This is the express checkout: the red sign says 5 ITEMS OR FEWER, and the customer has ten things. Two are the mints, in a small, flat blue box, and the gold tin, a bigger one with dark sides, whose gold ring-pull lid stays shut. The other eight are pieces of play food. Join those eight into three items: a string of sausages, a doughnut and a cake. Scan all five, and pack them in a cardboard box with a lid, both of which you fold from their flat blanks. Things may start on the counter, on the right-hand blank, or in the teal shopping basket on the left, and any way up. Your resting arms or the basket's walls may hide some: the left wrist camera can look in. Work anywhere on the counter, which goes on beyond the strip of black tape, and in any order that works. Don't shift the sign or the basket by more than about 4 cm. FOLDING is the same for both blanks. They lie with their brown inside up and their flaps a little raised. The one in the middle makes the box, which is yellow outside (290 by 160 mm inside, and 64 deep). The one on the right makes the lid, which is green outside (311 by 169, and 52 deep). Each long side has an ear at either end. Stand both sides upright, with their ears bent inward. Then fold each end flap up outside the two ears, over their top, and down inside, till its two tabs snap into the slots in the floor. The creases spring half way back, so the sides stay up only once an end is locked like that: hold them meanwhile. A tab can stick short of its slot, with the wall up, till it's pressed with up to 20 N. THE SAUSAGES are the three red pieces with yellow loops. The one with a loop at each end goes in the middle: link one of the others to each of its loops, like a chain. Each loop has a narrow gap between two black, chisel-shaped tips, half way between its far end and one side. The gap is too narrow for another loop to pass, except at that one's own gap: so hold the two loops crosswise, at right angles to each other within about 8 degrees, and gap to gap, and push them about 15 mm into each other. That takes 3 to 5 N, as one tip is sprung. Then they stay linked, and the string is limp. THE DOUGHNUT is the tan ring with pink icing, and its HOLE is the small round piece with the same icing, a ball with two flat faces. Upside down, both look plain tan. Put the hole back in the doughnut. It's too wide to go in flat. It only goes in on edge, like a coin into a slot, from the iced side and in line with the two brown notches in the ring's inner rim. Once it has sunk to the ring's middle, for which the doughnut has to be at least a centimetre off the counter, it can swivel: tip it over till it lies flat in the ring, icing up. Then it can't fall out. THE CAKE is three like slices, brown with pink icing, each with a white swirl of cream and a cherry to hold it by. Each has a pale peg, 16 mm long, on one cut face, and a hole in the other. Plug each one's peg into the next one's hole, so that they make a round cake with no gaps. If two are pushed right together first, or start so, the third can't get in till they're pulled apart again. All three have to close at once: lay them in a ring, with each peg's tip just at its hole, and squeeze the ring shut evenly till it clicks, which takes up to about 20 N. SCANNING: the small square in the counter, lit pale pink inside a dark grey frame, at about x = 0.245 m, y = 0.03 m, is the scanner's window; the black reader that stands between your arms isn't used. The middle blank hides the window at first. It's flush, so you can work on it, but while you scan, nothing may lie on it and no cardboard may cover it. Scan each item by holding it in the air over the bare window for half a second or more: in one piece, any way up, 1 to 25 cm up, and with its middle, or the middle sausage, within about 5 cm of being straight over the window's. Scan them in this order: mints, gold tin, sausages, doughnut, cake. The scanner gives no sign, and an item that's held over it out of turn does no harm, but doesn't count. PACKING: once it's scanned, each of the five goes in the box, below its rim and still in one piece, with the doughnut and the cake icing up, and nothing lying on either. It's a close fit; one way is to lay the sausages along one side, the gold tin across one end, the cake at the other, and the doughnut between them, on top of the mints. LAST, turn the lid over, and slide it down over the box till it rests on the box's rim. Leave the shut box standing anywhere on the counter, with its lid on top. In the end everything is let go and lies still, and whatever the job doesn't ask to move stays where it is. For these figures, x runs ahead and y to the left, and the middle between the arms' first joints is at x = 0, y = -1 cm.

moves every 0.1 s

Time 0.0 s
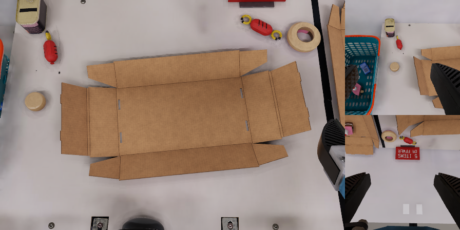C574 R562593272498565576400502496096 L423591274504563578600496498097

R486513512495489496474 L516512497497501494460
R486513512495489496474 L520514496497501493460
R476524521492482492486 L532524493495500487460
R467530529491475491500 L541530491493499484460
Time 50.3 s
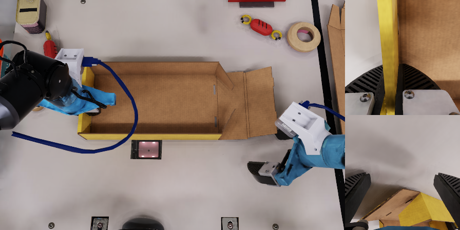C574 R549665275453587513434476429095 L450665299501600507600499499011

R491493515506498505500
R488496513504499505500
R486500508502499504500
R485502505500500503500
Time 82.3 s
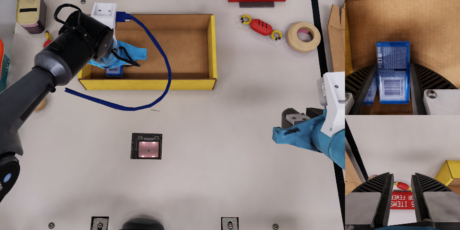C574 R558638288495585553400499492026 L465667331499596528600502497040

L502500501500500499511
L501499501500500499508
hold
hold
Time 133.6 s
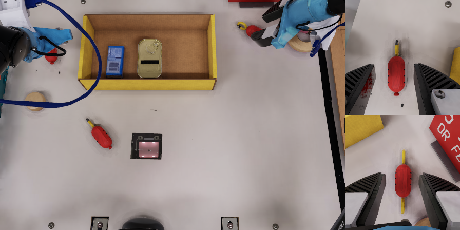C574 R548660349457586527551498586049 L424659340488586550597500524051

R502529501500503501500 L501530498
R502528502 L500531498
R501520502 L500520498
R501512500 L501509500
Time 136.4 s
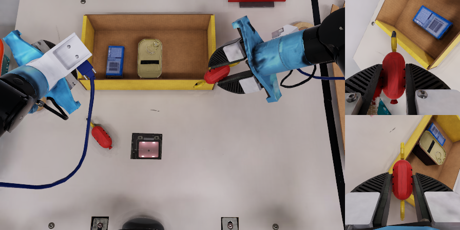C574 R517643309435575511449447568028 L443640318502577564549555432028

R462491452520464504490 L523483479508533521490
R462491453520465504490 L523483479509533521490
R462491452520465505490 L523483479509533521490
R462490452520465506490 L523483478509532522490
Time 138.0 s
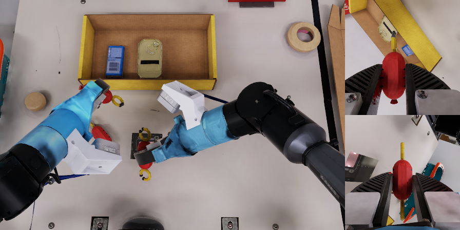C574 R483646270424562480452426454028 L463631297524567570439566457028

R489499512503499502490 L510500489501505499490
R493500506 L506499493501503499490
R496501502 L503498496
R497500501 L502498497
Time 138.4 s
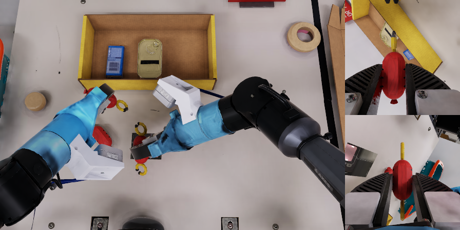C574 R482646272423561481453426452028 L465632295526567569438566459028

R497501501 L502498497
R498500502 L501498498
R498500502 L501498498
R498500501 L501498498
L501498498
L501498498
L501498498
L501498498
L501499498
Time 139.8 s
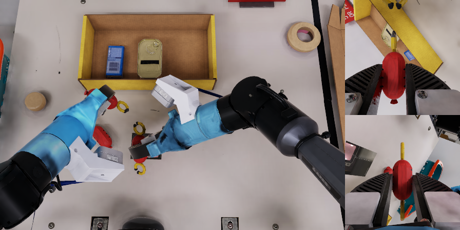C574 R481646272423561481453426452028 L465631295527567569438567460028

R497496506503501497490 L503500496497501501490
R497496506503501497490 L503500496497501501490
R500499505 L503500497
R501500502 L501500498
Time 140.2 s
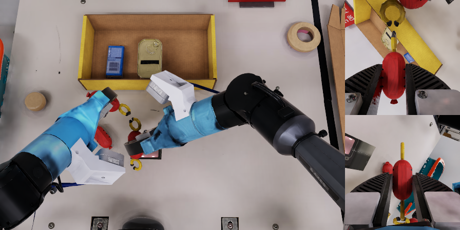C574 R479645274424562483452428450028 L466631293528568568437566459028

R501501501 L501500499
R501502501
R502502501 L500500500
R502502501 L500500500499500501490
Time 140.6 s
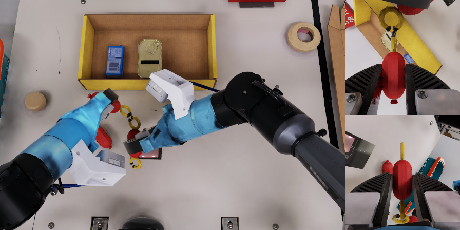C574 R479644275423562484452428450028 L467631293528568567437566459028

R502502500
R502502500
R502502500
R502503500
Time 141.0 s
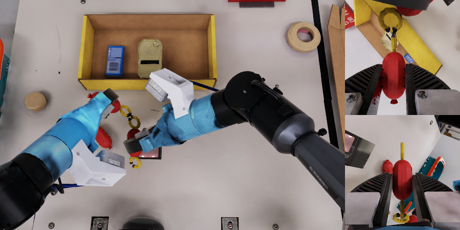C574 R479644275423562484452428450028 L467631293528568567436566460028

R503503499
R503503499
R503503499
R502503499
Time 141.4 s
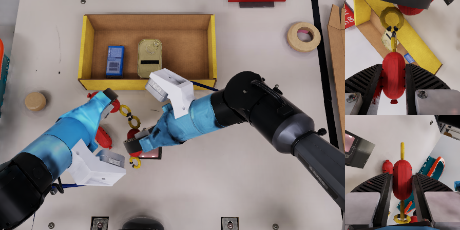C574 R479644275424562484452428450028 L467631293528569567436566459028

R502502499
R502502499
R502502500
R502502500
R502502500
R502502499
R501501499
R501502499
R502502499
R502501500
R502502500
R502501499
R502501499499499500490
R501501500 L501500500500500499490
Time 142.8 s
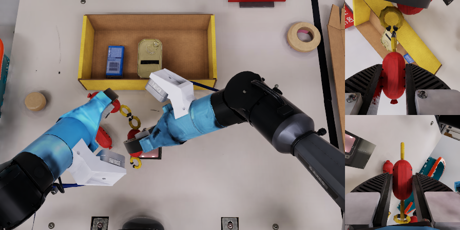C574 R479645275424563484452428450028 L467631293527569567436565459028

hold
L501500499
hold
R501499499
R501499498
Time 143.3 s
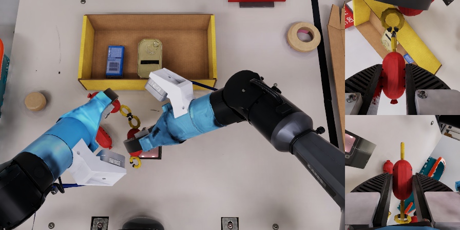C574 R479645275424563483452428450028 L467631293527569567436565459028

R501500498
R502500498
R502500498
R502500499
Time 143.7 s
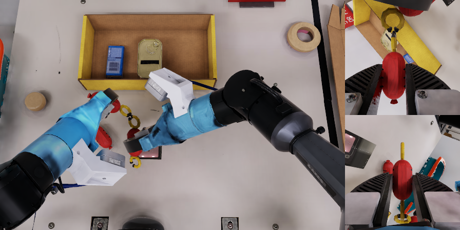C574 R479645275424563483452428450028 L467631293527569567437565459028

R501500498
R501500498
R501500498
R501500498
R501500498
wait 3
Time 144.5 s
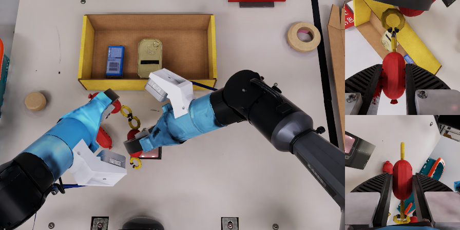C574 R479645275424563483452428450028 L467631293528569567437566459028

hold
hold
R501500501
L500499500499501500490
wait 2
L499498501
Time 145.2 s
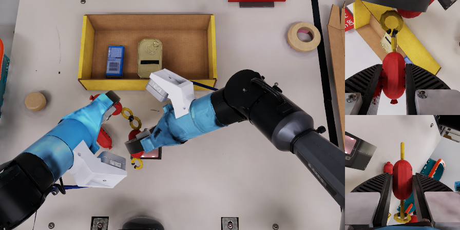C574 R479645274424563482452428450027 L468632292529570566436565459028

L498498502
L498498502
L498498502
L499498502
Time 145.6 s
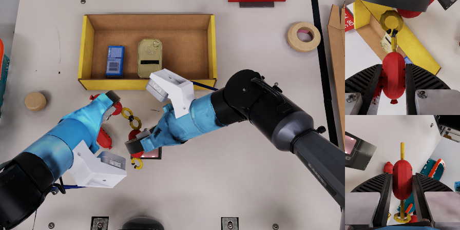C574 R479645274424563482452428450027 L468632292529570566436565459028

L498498502
L499498501
L499498501
L499498501
L499498501
L499498501
L499498501
L499498501
L499498501
L499498501
L499498501
hold
R501500499499500500490 L498498502
R502501498 L497498502
R502501498 L498498502
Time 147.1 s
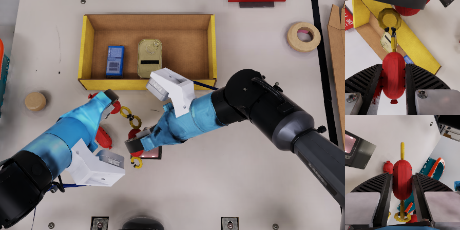C574 R479645275424563483452428450027 L467632293529570566436565459028

R501501497 L499498501
R501501497 L500497501
R501501497 L501497500
R500501498 L501498500
L501498499
hold
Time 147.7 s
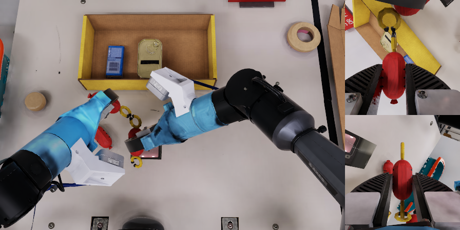C574 R479644275424562483452428450027 L467632293529570566436565459028

R500501498
R500502498
R500501498
R500501498
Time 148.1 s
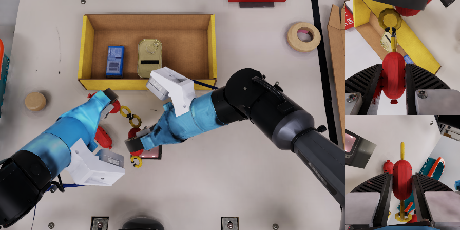C574 R479644275424562483452428450027 L467631293529570566437565458028

R500501498
R500501498
R501502498
R501502498
R500501498
R500501498
R501502498
R501501498
R500502498
R500502498
R501501498
R501501498
R500502498
R500502498
R501502498
R501501498
R500502498
R500502498
R501501498
R501501498
R500502498499499499490 L501500500
R500502498498499499490 L502500501
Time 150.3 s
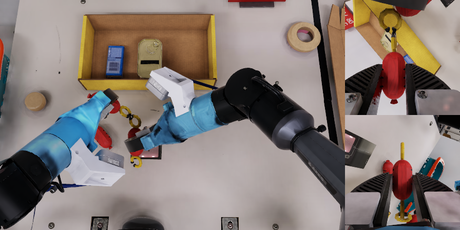C574 R479644275424562482453428450027 L467631293528570566436565459028

R500502498
R500502498
R501502497
R501502496
R501502496
R501502496
R501502496
R501502496
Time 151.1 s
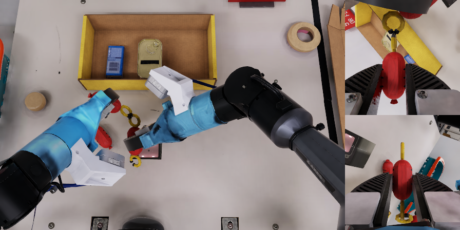C574 R479644276424562482452427451027 L467631293529569566437566459028

R501502496
R501502497
R501502498
R501501499
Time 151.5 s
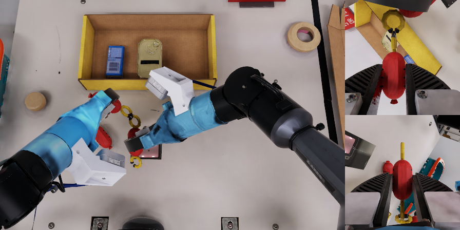C574 R479644275424562481452427451027 L467631293529570566437565459028

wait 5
R500500499 L500500499501500500490
hold
hold
R500500500 L500502498
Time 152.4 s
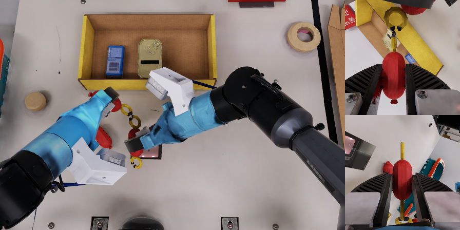C574 R479645275424562481452427451027 L467631293529569567437566459028

L500502497
R499500501 L500502497
L500502497
L500502497
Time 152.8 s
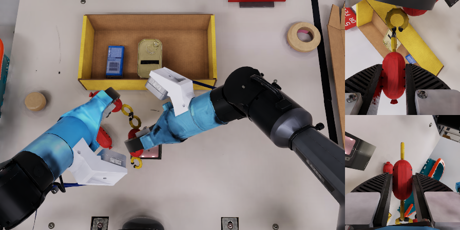C574 R479645275424563481452427451027 L468630293529568567437566460028

R499499502 L500503497499501500490
R499499502 L499503497
R499499502 L499503497
R498498505 L500502497
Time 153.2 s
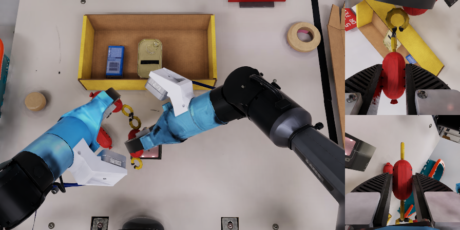C574 R479645275425563480452427451027 L468630293529569567436566460028

R498498507502501501490 L501503497
R498498509503502501490 L503502496499501499490
R498497511504502501490 L504502496
R497497514505503501490 L505502495499502498490
R497496517505504501490 L507502495499502498490
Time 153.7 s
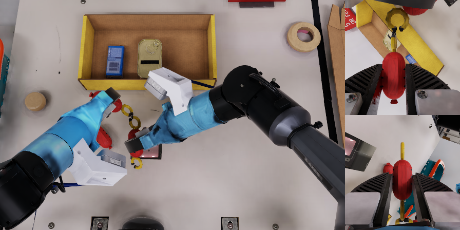C574 R479645275425563480452427451027 L468631293529569567436566460028

R497496517506505501490 L508502494499502498490
R497496517505505501490 L509502494499503497490
R497496517505505501490 L510502493499503497490
R497496517505505502490 L511502493499503497490
R497496517505505502490 L511502493499503496490
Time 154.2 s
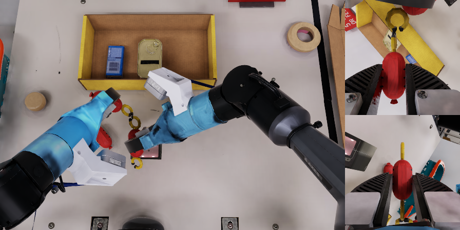C574 R479645275425563480452427450027 L468631293529568567435566461028

R497496517505505502490 L511502493499503496490
R496496515504504502490 L508502493499502497490
R496495513504503502490 L506502494499502498490
R496496508502501502490 L504501494499501499490
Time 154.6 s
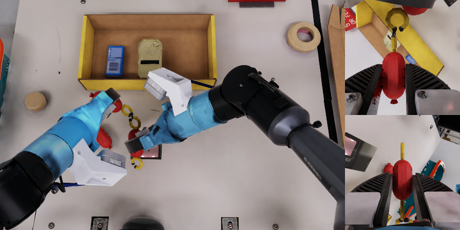C574 R479645275425563479452427450027 L468631293529568567436566461028

R496496502501500501490 L502501495
R496496503 L502502495
R497496505 L503501494
R498496506 L503501494
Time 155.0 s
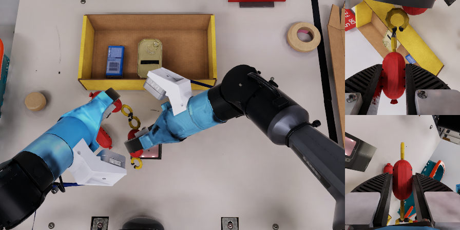C574 R479645275425563479452427451027 L468631293529569567435565461028

R497496506 L503501495
R497496505 L503501495
R497496505 L503501494
R497496506 L503501494
R498496506 L503501495
R497496506 L503501495
R497496506 L503501495
R497496506 L503501495
R498496506 L503501495
R497496506 L503501495
R500497502 L500501498499499499490
R502497499501502501490 L497500502499498499490
R503497497 L495500504499497499490
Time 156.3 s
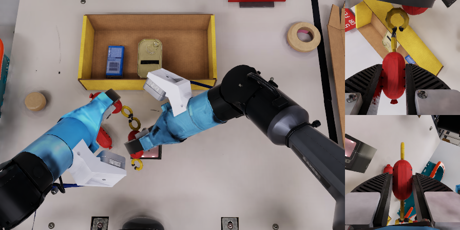C574 R479645274426563478452427451027 L468631293529569566436566460028

R504497495500502501490 L493499507500496499490
R505498494 L491498509500496500490
R506500494499502500490 L489498510501495501490
R506500495 L490498510501496501490
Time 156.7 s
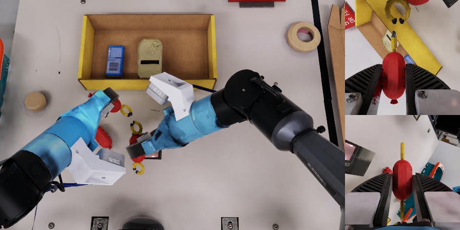C574 R480645272425563478452427451027 L467631293529569566438566459028

R505500497 L491498509500496501490
R504499498 L492498508501497501490
R503499499 L494498507
R503499500 L495498506
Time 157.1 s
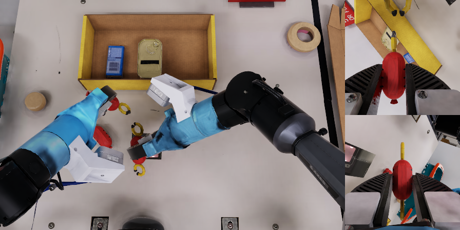C574 R481645271426563478452427452027 L466631294528569567439567458028

R503500500 L495499506
R503500500 L495499506
R503500500 L495499506
R502499501 L496499505
R501499503 L497499503500499502490
R500499504 L497499503
R499499504501502501490 L497500503
R499499504 L497499503
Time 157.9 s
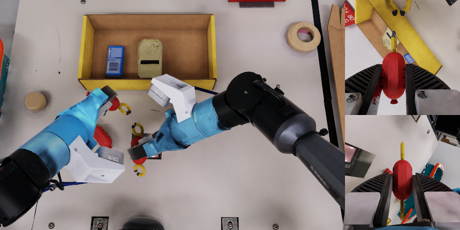C574 R481645271425563478452427452027 L467631294529569567439567458028

R500499504 L496500503
R500499503 L495499504
R500500503 L495500504
R500500503 L495499504
R500500503 L495500504
R500500503 L495500504
R500500503 L495500504
R501500502 L495500504
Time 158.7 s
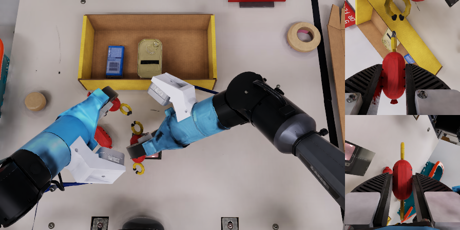C574 R480645272425563480452427452027 L467631294529569567439567458028

L495500504
L495499504
L496500503
L497500502
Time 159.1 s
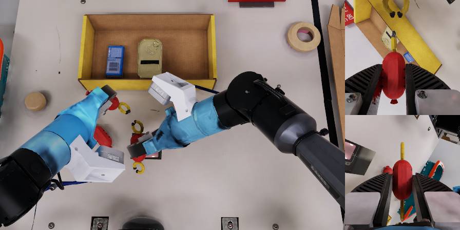C574 R480645272425563480452427452027 L466631294528569567438566457028

L498500502
L498500502
L498500502
L497500502
L497500502
L498500502
L498500501
L498500501
L498500502
R499499502501500500490 L499500500500501501490
R498498505502501501490 L500501498
R498498505 L500501498
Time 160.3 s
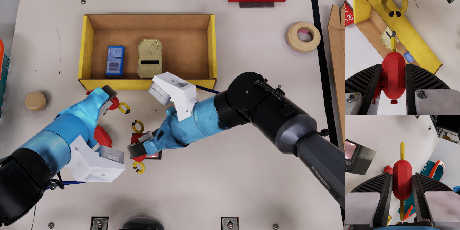C574 R480645273424563481452427452027 L466631294527569567437566458028

R498498504 L500501498
R498498502 L499501498
R499499502 L499501499
R499499501 L499501499
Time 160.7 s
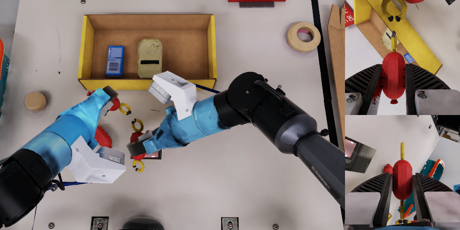C574 R480645273424562482452427451027 L467631294528569567437566458028

R499499501 L498501499
R499499501 L498501499
R499499501 L498501499
R499499502 L499501499
R498499502 L499501499500501500490
R498498502 L499501498
R498498503 L499501498
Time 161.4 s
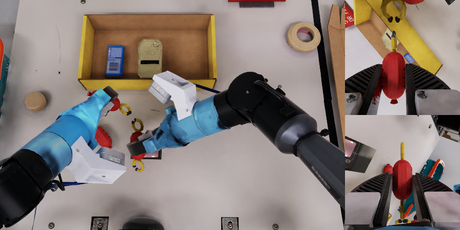C574 R480645273424562482452427451027 L467631294528569567437565459028

R498499503 L500501498
R497499503 L500501498
R498499503 L500501497
R498499503 L500501497
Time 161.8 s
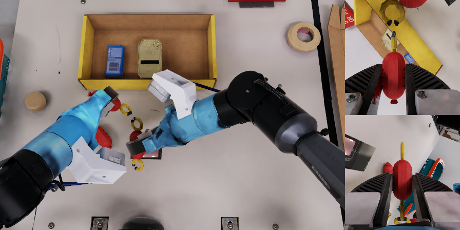C574 R480644274424562482452427451027 L467631294528569567437566459028

R498500502 L500501498
R498501501 L499501498
R498501501 L499502498
R498501501 L499502498
R498501501 L498501498
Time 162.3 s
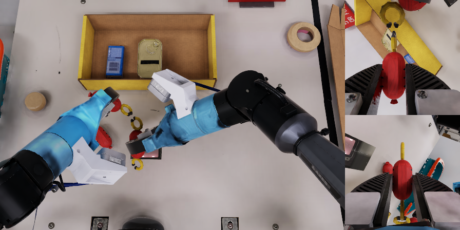C574 R480644274424562482452427451027 L467631293528569567437566458028

R498501501 L498501499
R499501501 L499501499
L499501499
L498501499
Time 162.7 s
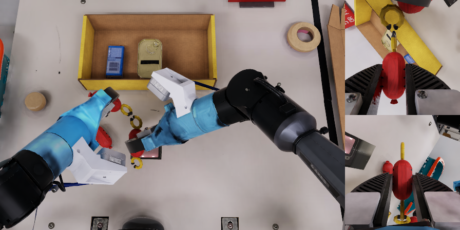C574 R480644275424562482452427451027 L467631293528569567437566458028

L498501499
L499501498
L498501498
L498501499
L498501499
L499501499
R500501499 L499501498
R500501499500498499490 L499501498
R499501500 L499501498
L499501498
R500500498 L499501498
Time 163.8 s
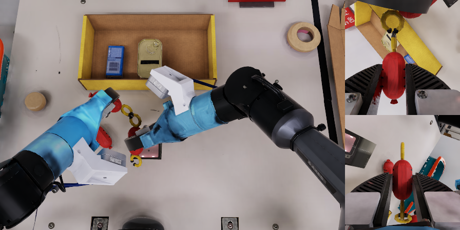C574 R479644276424563483452428451027 L467631293528569567437566458028

R501500497 L499501498500501501490
R501500497
R501501497 L498501499
R501501497 L498501499
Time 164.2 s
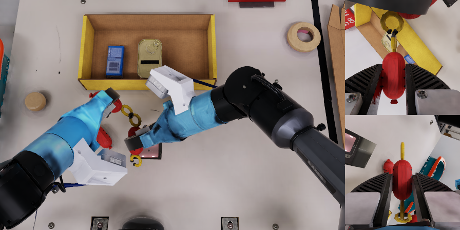C574 R479644276424563483452428451027 L468631293528569567437566459028

R501500497 L498501499
R501500497
R501500497 L498500499
R501500497
